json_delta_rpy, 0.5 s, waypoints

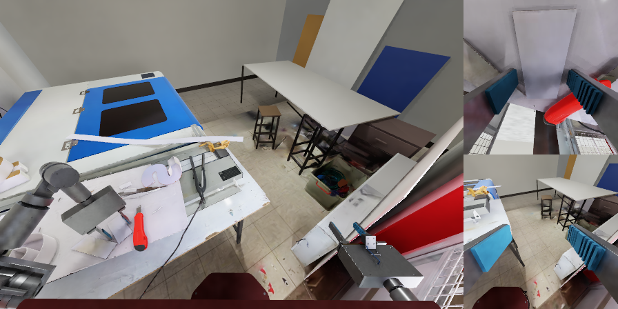R 267 -384 105, 93 1 -38, 0 -100 -1, 74. L 293 435 15, -15 -19 -97, 78 -63 0, 66. Base. Camera 59 0 648, 71 0 -70, 0 -100 1

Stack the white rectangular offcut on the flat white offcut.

{"right": {"position": {"x": 0.1, "y": 0.1, "z": -0.1}}, "left": {"position": {"x": -0.2, "y": 0.4, "z": 0.0}, "rotation": {"roll": 0.1, "pitch": 0.1, "yaw": 0.0}, "grip": 0.32}}
